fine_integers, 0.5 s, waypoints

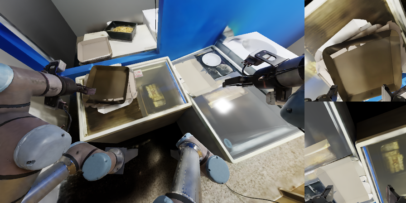R 366 -364 416, 47 -1 -88, 1 100 -1, 88. L 373 380 372, 55 6 -84, 23 95 22, 75. Camera 99 15 749, 46 2 -89, 2 -100 -1
36617,-36352,41598,165,26469,-158,8760,37265,38028,37233,3829,25439,1932,7538

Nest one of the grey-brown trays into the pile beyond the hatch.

36617,-36352,41599,165,26469,-158,8760,36992,39208,32977,7045,24249,3509,6529
